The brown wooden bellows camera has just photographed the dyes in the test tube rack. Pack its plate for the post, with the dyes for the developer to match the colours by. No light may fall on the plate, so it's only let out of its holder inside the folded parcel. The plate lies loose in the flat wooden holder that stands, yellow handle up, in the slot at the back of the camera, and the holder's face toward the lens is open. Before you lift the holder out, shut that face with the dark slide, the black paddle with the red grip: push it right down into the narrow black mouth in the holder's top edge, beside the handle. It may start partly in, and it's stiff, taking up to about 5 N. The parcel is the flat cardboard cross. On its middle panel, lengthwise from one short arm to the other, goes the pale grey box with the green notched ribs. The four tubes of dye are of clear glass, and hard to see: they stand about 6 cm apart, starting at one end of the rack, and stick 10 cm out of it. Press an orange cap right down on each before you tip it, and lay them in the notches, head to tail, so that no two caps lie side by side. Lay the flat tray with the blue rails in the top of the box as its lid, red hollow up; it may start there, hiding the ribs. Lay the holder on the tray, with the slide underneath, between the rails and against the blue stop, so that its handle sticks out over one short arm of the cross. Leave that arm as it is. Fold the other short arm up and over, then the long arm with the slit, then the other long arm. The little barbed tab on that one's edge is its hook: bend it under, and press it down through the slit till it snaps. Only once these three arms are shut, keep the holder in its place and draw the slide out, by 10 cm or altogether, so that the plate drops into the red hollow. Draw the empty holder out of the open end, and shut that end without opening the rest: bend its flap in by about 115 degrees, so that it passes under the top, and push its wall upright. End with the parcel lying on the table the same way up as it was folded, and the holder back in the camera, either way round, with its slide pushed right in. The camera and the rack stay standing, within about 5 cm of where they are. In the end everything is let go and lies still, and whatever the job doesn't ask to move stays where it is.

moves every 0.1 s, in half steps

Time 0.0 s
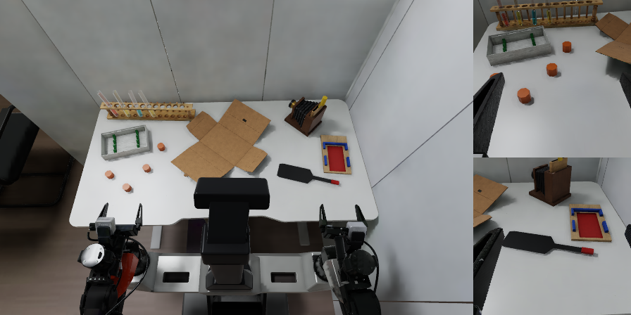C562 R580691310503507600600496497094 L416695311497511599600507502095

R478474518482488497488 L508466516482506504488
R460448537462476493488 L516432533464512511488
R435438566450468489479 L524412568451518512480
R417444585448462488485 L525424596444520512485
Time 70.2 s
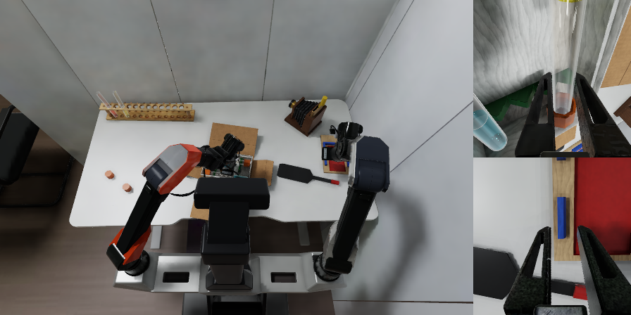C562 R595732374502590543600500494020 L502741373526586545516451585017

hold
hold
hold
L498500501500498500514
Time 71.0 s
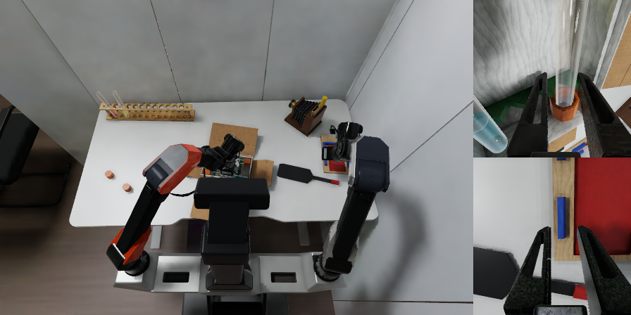C562 R595732374502590543600500494020 L502742373526586545516451585024

hold
hold
L498458497
L495418492
L465404470500512504500
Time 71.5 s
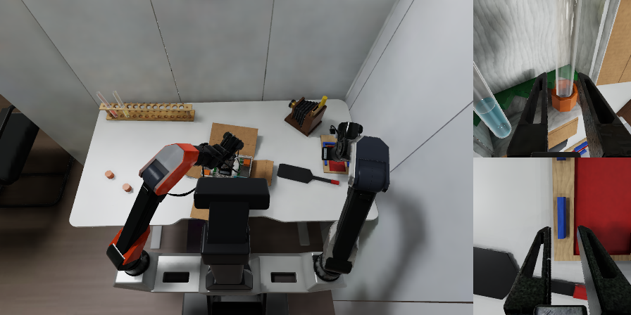C562 R595732374502590543600500494020 L499736370524587542519453586024

L441404455502524511500
L406436434498532515500
L390460427496538517500
L382472425495540515500
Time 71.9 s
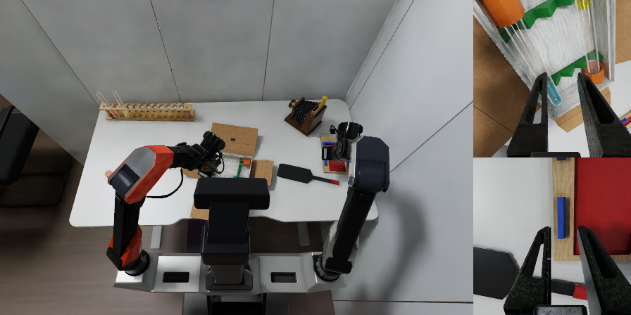C562 R595732374502590543600500494020 L482727358524591534547459578024

L384474424494542513500
L382478428495548510506
L381482431495552508506
L377488436498556504507
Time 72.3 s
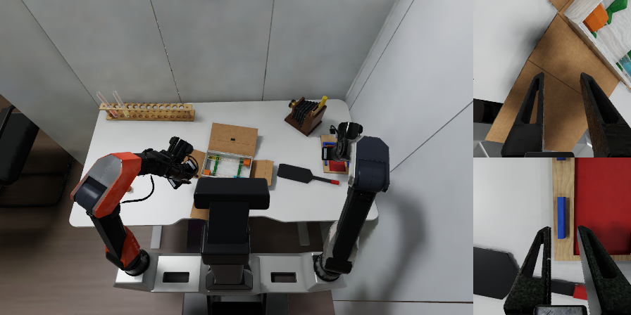C562 R595732374502590543600500494020 L460725343528594519578466552029

L376492438500560500500
L379496443505556492505
L383500448510554486500
L385506456528544485505
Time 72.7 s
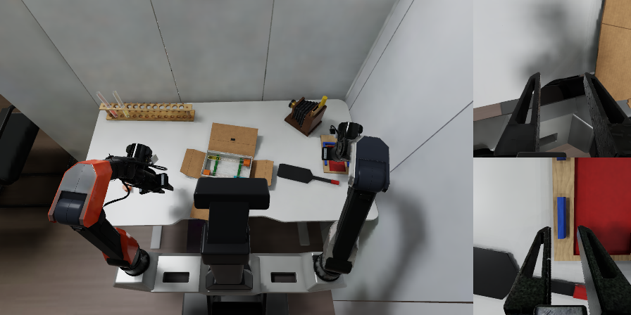C562 R595732374502590543600500494020 L439725332541591510591459505035

L389510463542534481500
L391514469550526483505
L390518479554520485500
L388528495556514491505
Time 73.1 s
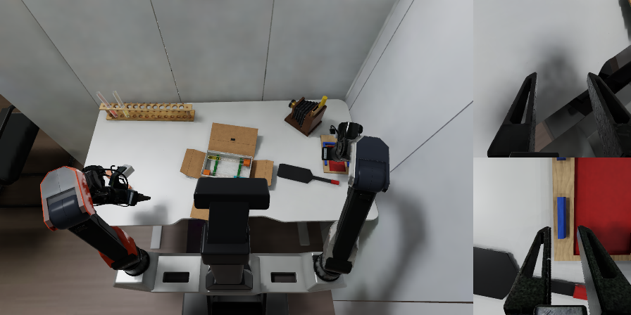C562 R595732374502590543600500494020 L419726328555577531581458459041

L389538504554508492500
L388548521557506497500
L386556536558502502500
L393558541554500511505
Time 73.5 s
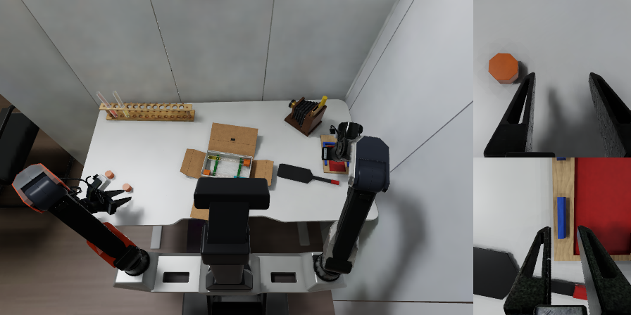C562 R595732374502590543600500494020 L398733333557559557577485438044

L405556536549498514505
L446536520526498507500
L482520504
L498506501
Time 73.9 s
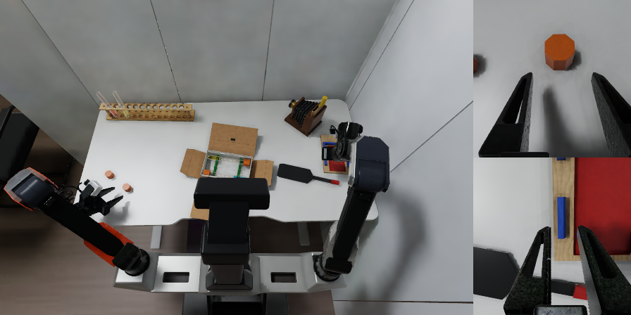C562 R595732374502590543600500494020 L388739337554552567578500437047

hold
hold
L509510514
L517518523
L524520523
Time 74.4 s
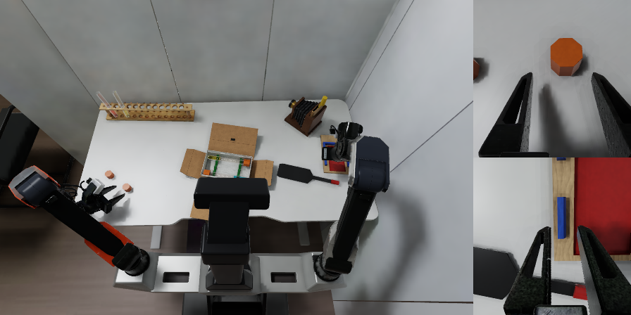C562 R595732374502590543600500494020 L389741340553552567579500438047

L517512513
L515510512
L513510513
L515510512500500500500
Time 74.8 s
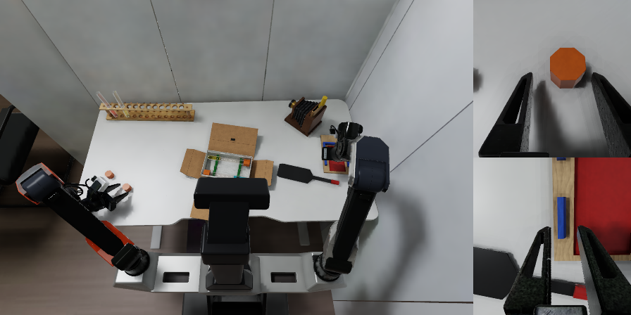C562 R595732374502590543600500494020 L391743343553552567579500438047

L513510509
L513510509
L513510509
L513510509
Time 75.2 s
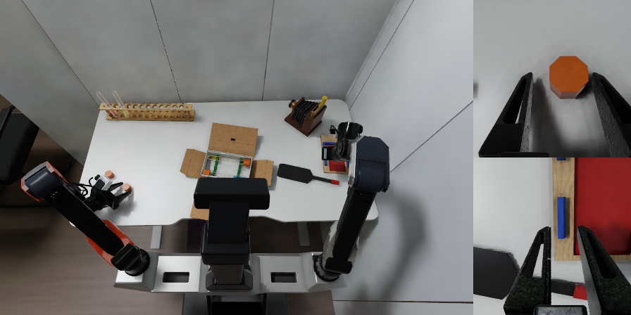C562 R595732374502590543600500494020 L393745345552552568579501439047

L508506505
L506504501
hold
hold
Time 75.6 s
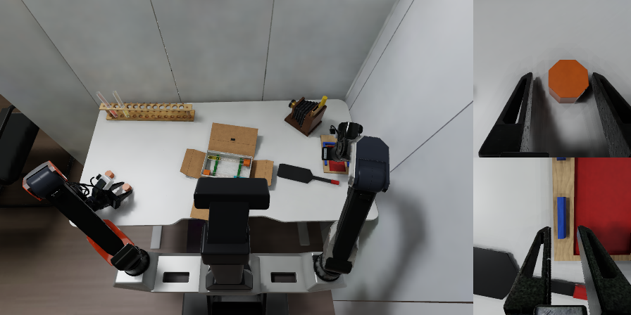C562 R595732374502590543600500494020 L393745345553552568579501438047

hold
L502502499499500498460
L502502499499500498460
L500500500500500500466
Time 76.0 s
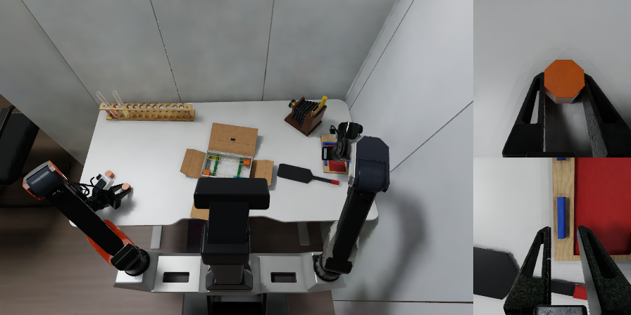C562 R595732374502590543600500494020 L394745345553551567579500438027

L500500500500500500473
L500500500500500500473
L500500500500500500473
L497460507498498501490
L495422515495498503490
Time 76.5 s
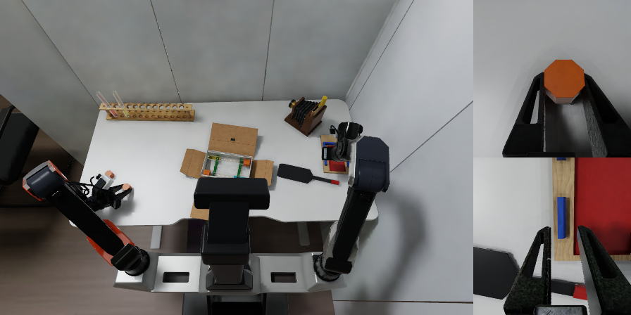C562 R595732374502590543600500494020 L395743344554553566579495439027

L478400556488492515490
L461396593482486523490
L459398615486482530490
L460406620488474529490
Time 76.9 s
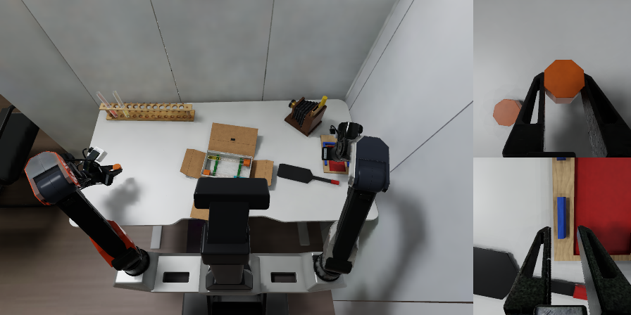C562 R595732374502590543600500494020 L387727361536570562588495454027

L465412621497468525490
L465416621505464523490
L466420618512460519490
L465420621518456514490
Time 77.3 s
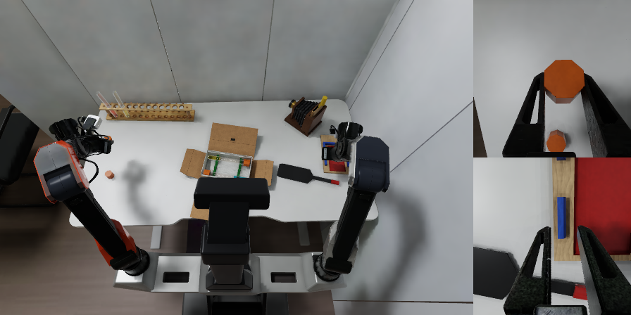C562 R595732374502590543600500494020 L378712383506572569598507483027

L467422620528454506490
L467428617533452500490
L471438608537456495490
L477444602540462492490
